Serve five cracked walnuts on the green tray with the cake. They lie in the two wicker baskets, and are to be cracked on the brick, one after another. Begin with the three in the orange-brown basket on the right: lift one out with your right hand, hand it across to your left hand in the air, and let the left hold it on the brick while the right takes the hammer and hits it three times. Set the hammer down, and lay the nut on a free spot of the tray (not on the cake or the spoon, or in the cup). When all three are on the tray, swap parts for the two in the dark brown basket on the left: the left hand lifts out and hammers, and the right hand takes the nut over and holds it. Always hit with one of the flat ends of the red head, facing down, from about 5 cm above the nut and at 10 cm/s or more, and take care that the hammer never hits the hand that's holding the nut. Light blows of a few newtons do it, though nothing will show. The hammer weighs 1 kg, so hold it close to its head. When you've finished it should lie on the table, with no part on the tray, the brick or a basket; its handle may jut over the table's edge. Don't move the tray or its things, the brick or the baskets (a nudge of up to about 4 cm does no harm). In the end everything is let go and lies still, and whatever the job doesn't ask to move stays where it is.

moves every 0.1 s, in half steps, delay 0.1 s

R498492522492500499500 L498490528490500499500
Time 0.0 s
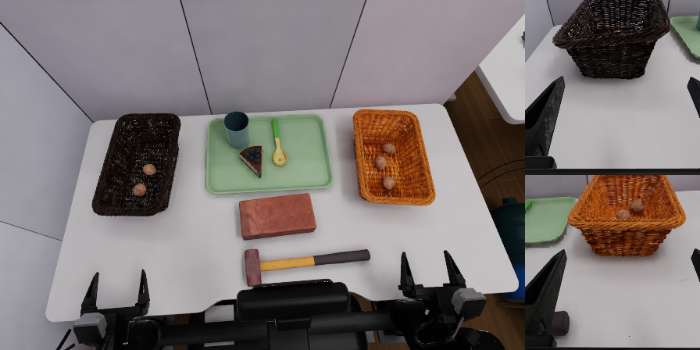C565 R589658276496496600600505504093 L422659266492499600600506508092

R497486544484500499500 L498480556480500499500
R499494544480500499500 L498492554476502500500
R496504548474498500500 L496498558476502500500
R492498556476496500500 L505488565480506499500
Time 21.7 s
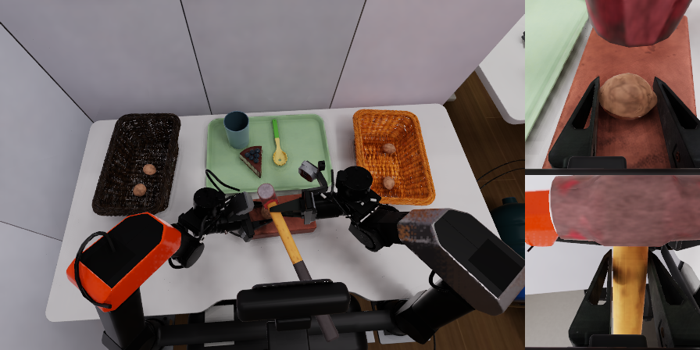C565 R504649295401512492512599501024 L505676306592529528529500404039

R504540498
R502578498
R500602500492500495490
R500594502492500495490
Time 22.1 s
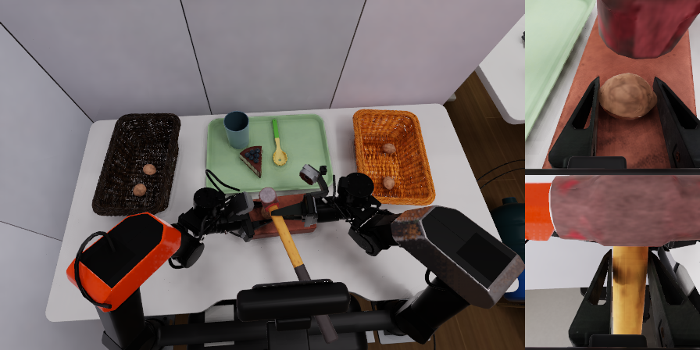C565 R505654294401509492509599505024 L505676306592529528529500404039

R500532504494500496490
R502474504494502494490
R504444502
R504422500
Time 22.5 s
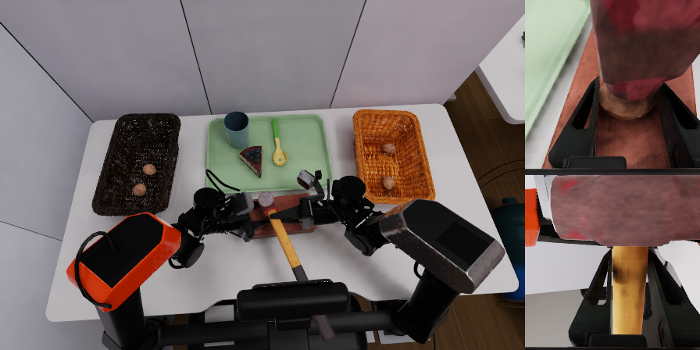C565 R505659294401513492513599500024 L505676306592529528529500404039

R504410500506500506490
R504466498506500504490
R502526498506500504490
R502578498
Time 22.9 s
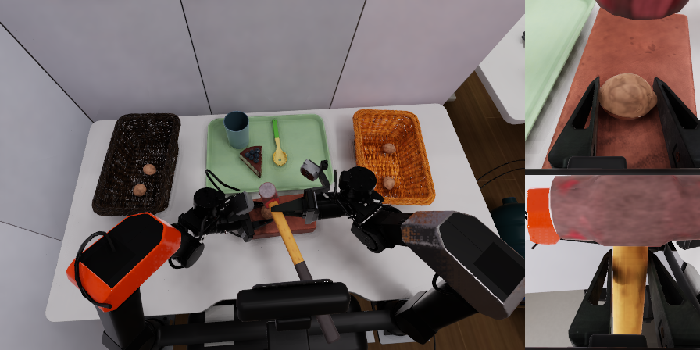C565 R505647295401509493509599505024 L505676306592529528529500404039

R500604500490500493490
R500596502490500493490
R500532502494500496490
R502472502494500496490
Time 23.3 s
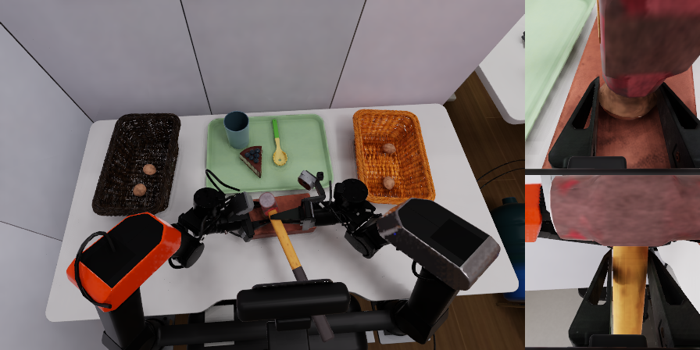C565 R505660294401510492509599504024 L505676306592529528529500404039

R502444502
R504422500
R504410500508502505490
R504468500506502504490
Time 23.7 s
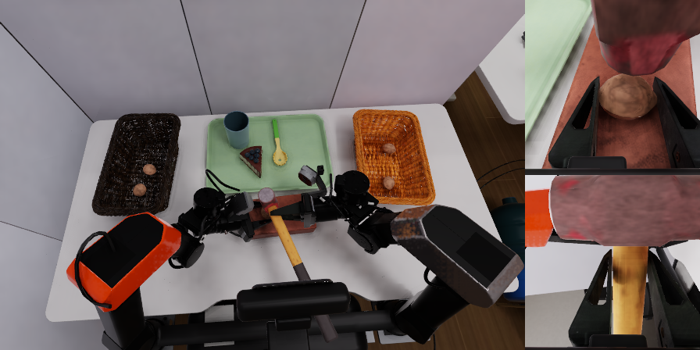C565 R505652295401513492513599499024 L505676306592529528529500404039

R502524498506500504490
R502578496
R500606500490500493490
R500596502492500493490
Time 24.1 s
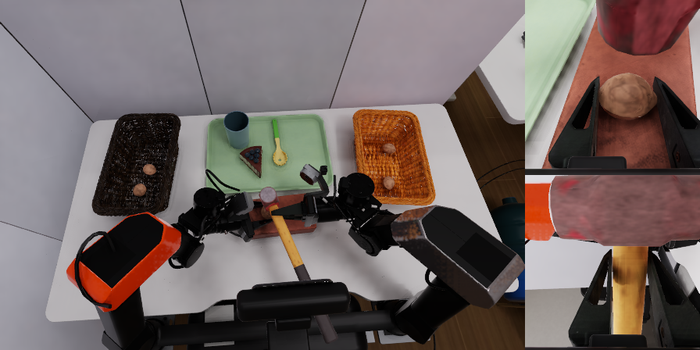C565 R505654294401509492508600505024 L505676306592529528529500404039

R500532502494500496490
R502472502494500496490
R502444502
R511426493512494497490
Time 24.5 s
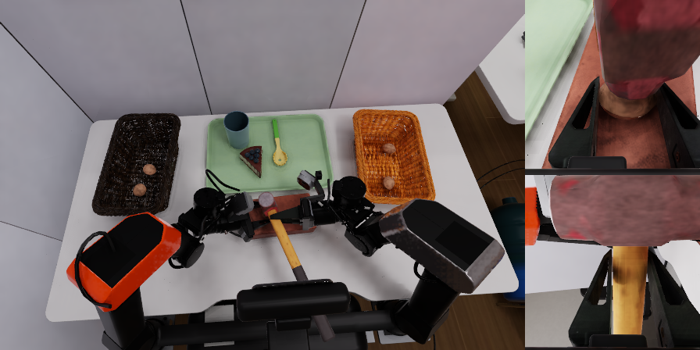C565 R505659294401513491513599500024 L505676306592529528529500404039

R517418485525486494490
R524436476529480490490
R526454478533480490490
R526478476529478486490 L496488502500498502490
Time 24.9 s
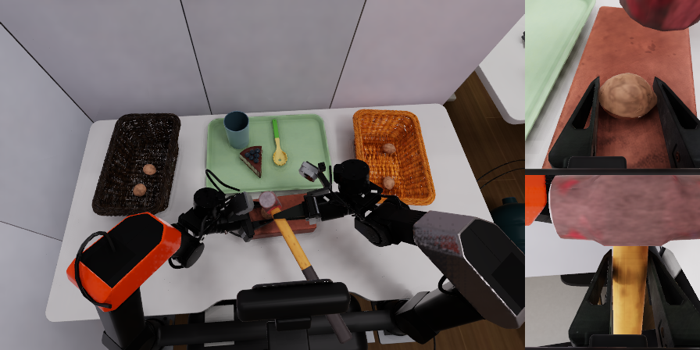C565 R507649291404521484519597518024 L505676306592529528529500404039

R526494476525478482490 L492474501498496504490
R522502476523476482490 L485460509497494508490
R520506475523478484490 L483448517499492508490
R514514475521476484490 L478448530499490510490
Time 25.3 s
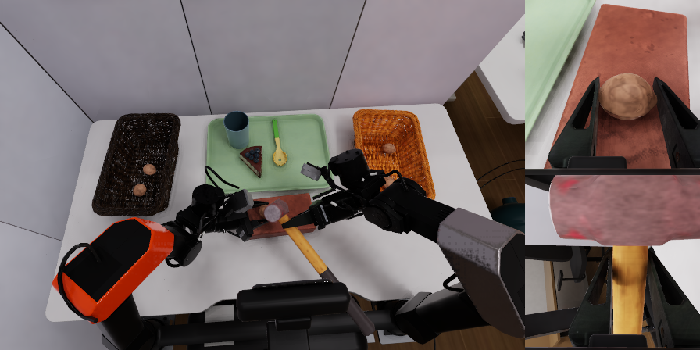C565 R512648287410537476525587543024 L504674306589535528531497405039

R512522471519476481490 L473454538497490512490
R506526468518476479490 L472464548497488514490
R504530468520476479490 L472472552497488514490
R501532466519474481490 L474482554495488514490
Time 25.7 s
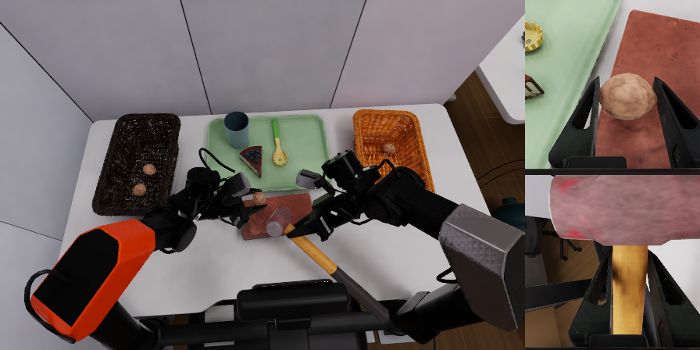C565 R515652283420554473527571565024 L499667313584544532537498407039

R499536464517474481490 L472490556495488514490
R499540464518476479490 L474496556495488514490
R497542464520476479490 L474504556493488516490
R495546464520476479490 L474510556493488516490
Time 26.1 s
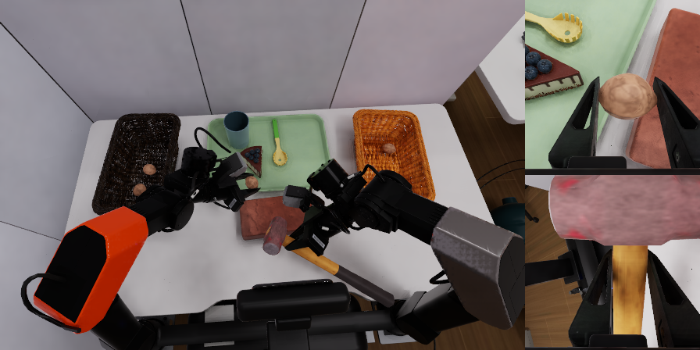C565 R514658278433569474523553581024 L494665323577553537544498410039

R493548463520476479490 L474514556493488516490
R490552467522474480490 L476526552493490516490
R490558469522474480490 L478536547493490514490
R490564473520476477490 L483550535493492512490
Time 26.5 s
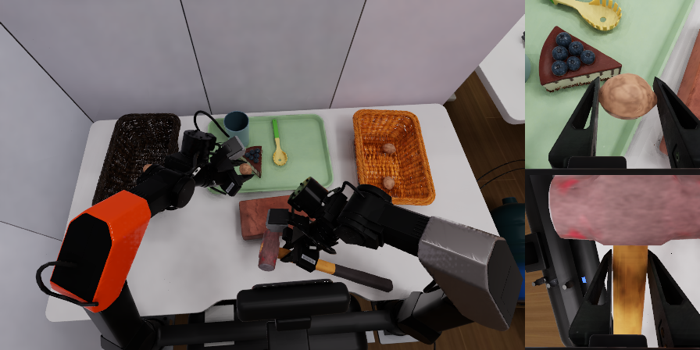C565 R512666274445581480514533593024 L489667332568561540550500414039

R490570475520476475490 L486560525493494510490
R487572481520476475490 L491562517496496506490
R489570485518480477490 L493558512496496504490
R495558490511486481490 L494546504496498504490
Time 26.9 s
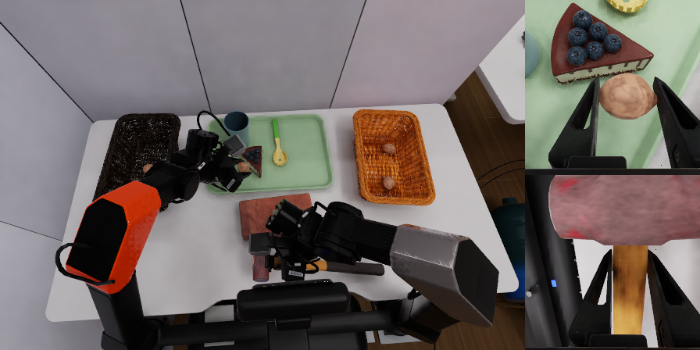C565 R508676272457590489502514599024 L488676337564565540553500415039

R497550492507488482490 L496536502
R500544496507490484490 L496528502
R500540496505492486490 L496524500
R500534496505494488490 L496520500
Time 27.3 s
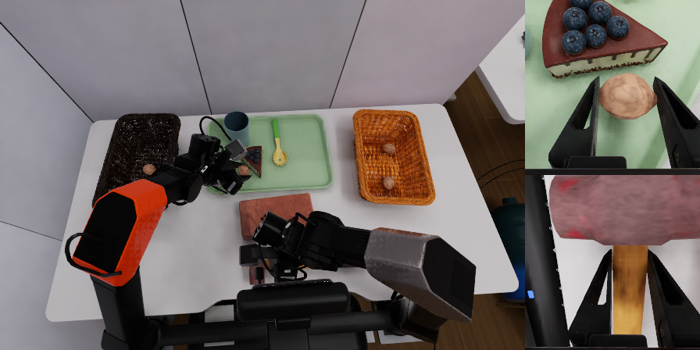C565 R505683272464593494495505600024 L487682338564566540554499416039

R504528496503494488490 L498516500
R504526496503494490490 L498516500
R506524496503494490490 L496516500
R506526494503494490490 L496516500
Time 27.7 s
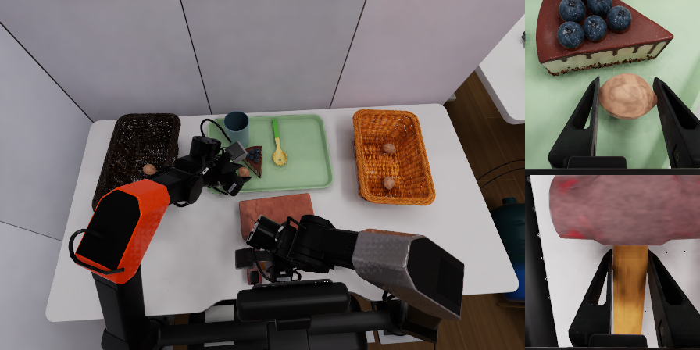C565 R504686273467594497492501600024 L487684338564566540554499416039

R509522493499496490531 L498512500
R510518495499498492531 L498508500
R516516495499500490525 L498504500500498502514
R531532488495500482506 L498504500500498502512
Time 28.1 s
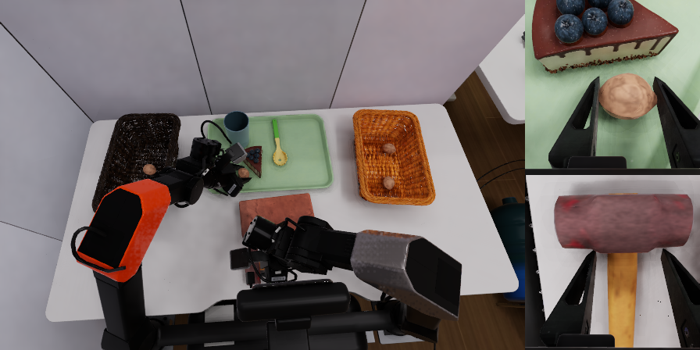C565 R500684274462592499490497599050 L487686338563566540554499416039

R533536486494500479500 L500504500500500502510
R533538488494500479500
R525528492495500486500
R516520495497500492500
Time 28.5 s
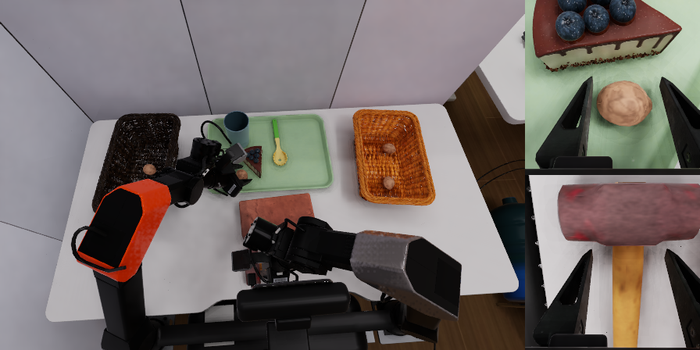C565 R502686273466594498490498599053 L487686338563567540554500416050

R508510497
R504504498
hold
hold
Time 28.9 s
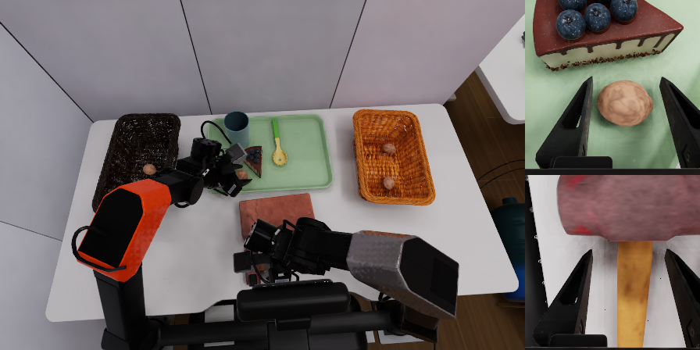C565 R504688272468595497490500599053 L487686338562567540554500416050

R504470502500502500500 L498492498
R506440506500506500500 L496484498500502498500
R499436508502506504500 L498480498
R505430516506508506500 L498474500502502496500
R518428523504510504500 L498472500502502494500
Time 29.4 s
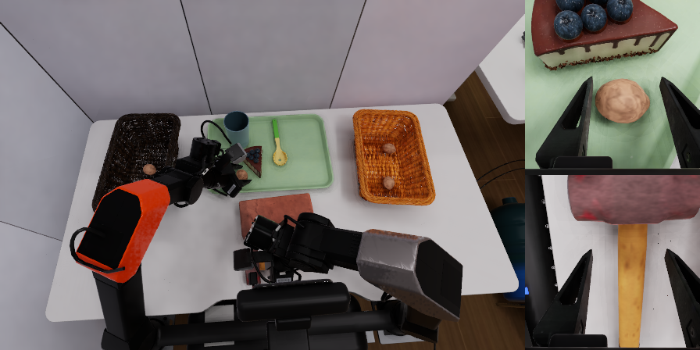C565 R505681272470596497492500600053 L487685337563567539553499415050

R520420528504512506500 L496472502504500494500
R512440521504510506500 L496478502
R522452528506510506500 L496476500502500496500
R537454539504514504500 L496472498
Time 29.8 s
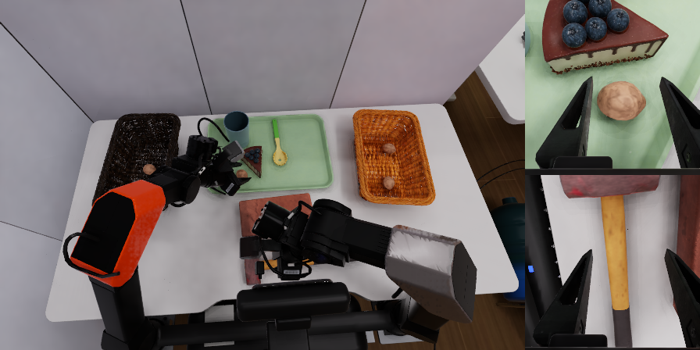C565 R509669276469595501498498600053 L486681337565565540553500415050

R547448548504518504500 L494468498502502496500
R530456534506512506500 L496472500
R534468535506510506500 L496472500502502496500
R545476543506512504500 L496470498502502496500
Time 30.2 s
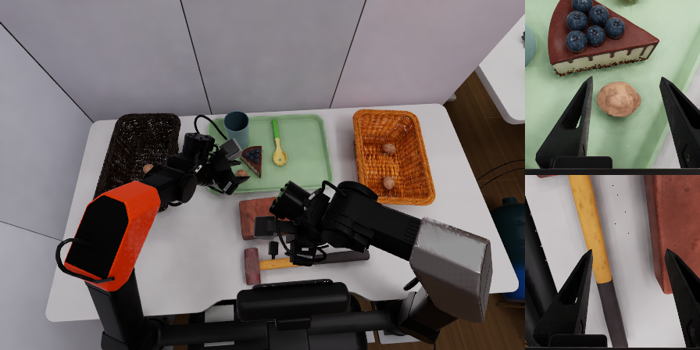C565 R516663283468595506508497600053 L486678336566564539552499414050

R556476554504516504500 L496466498504502494500
R541480535504512504500 L498472498504502496500
R541486535504512504500 L496474498502502496510
R547490542504512502500 L498472496502502496510
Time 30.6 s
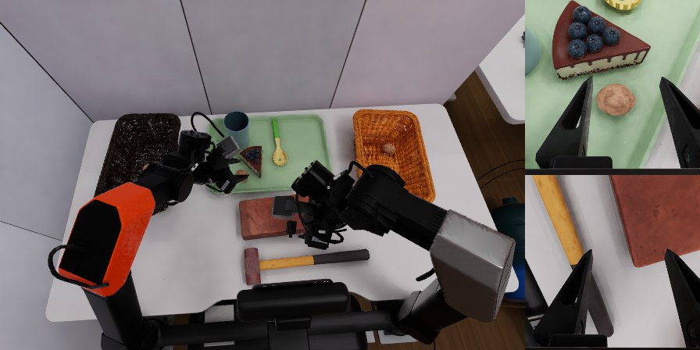C565 R525660292467594511516494599053 L486673336568562539550499413052

R558492554504516502500 L496466496504502494506
R539494537504512504500 L498472498502502494500
R541494537504512504500 L496472498502502496500
R547494544504512504500 L496470496502502496500
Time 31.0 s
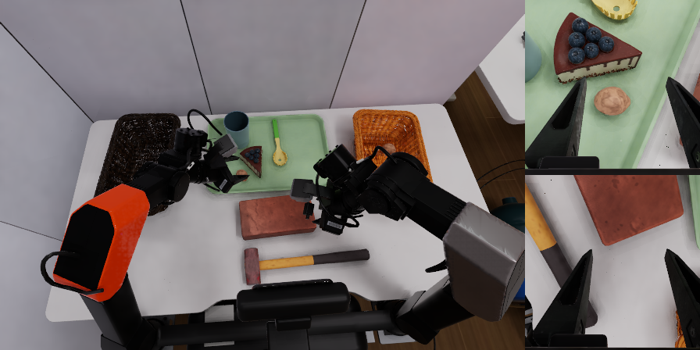C565 R534659300468593515524493597053 L485669335571560538549498413059

R558494554504516504500 L498466494504502494500
R539496537504512502500 L498472496504502494500
R539496537504512502500 L498474494
R547496544504512502500 L499472492502502496500
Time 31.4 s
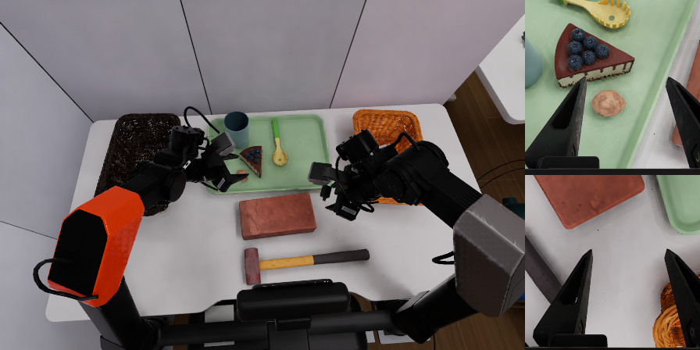C565 R543659309468593519532492594053 L485665334573557538547498412059

R558496554504516504500 L501466490504504494500
R537496539504512504500 L501472492504502494500
R537498539504512502500 L501474492502502494500
R545498545504512502500 L501474488502502494500
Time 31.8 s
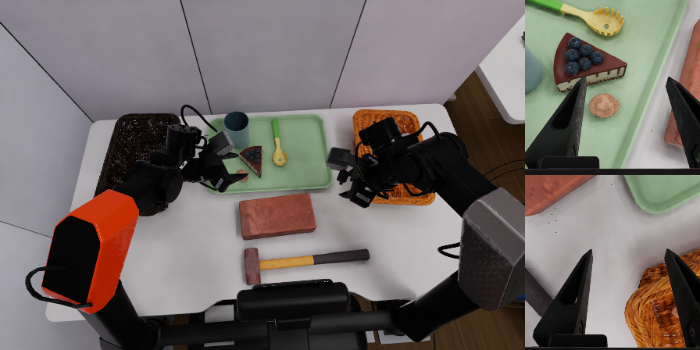C565 R552658316468592524540490591053 L486661332575555537545499411059

R558498558504516502500 L501472486504502494500
R539500541502510502500 L501476488
R537502541502510502500 L505480484502504494500
R545502545504512502500 L507480481502504494500
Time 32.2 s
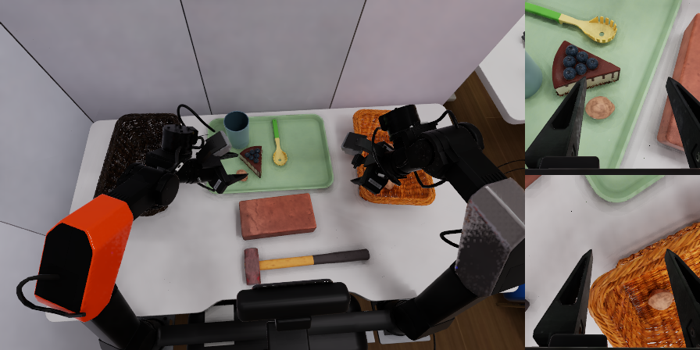C565 R561658325469591529547488587053 L486657330577552537544499410059

R558502556504516502500 L508480479502504494500
R541502541502512502500 L507482482502504494500
R539502543502510502500 L511482483502504494500
R547504546502512502500 L514484479502504494500
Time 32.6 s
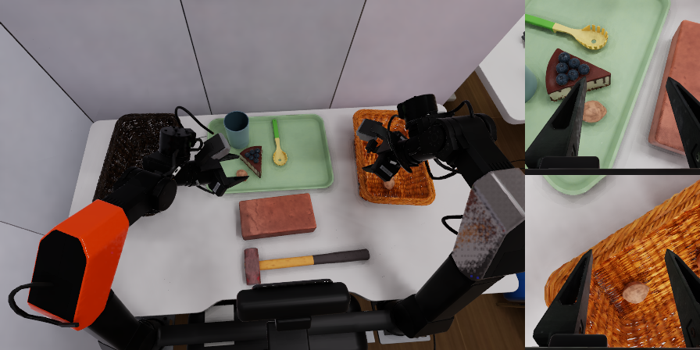C565 R569658333471590533555487583053 L487655327579549536542499409059

R558504556504516502500 L516482475503504492500
R541506541502510502500 L512486479502504494500
R539510541500504498500 L514488479502504494500
R547514546500502496500 L516488479502504494500
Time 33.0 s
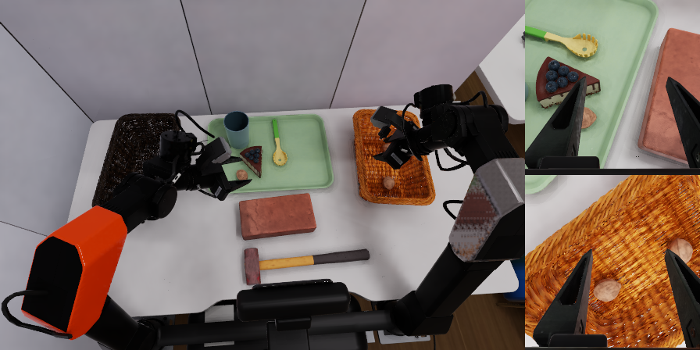C565 R578658341473589537561486578053 L489653324581546535540499409059

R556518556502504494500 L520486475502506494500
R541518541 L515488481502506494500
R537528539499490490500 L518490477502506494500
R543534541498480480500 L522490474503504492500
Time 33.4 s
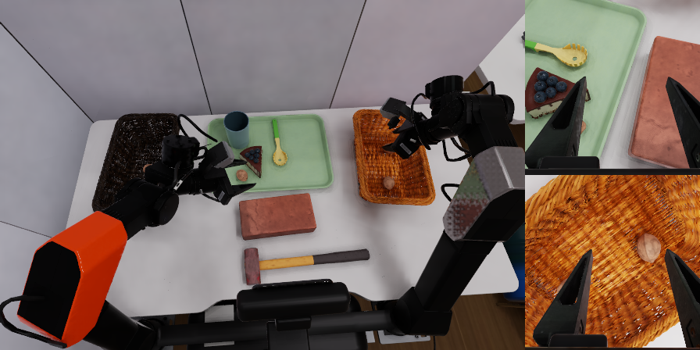C565 R587660349476589538559483579053 L492651321584543534538499407059

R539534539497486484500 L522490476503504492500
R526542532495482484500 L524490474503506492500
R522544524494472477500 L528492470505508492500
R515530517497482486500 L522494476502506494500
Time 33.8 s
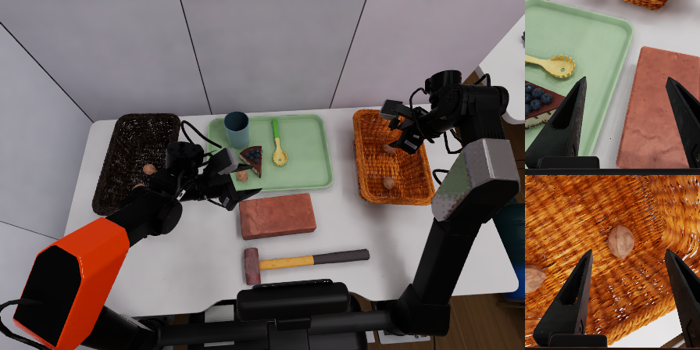C565 R593665355483592534544476586053 L496650317587538532535499406059

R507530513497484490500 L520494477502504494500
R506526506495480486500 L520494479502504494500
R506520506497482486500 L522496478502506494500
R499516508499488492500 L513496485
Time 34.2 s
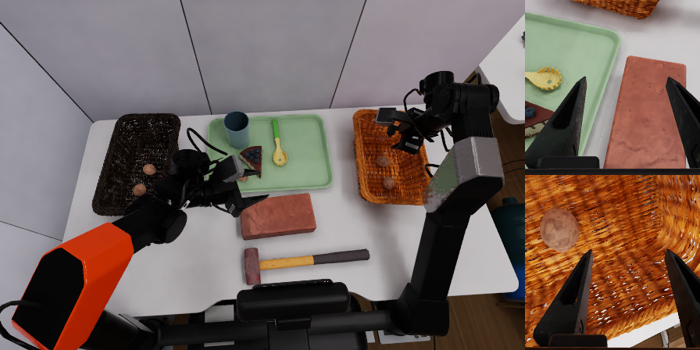C565 R596669357488595530530474592053 L500649313589534530532500405059

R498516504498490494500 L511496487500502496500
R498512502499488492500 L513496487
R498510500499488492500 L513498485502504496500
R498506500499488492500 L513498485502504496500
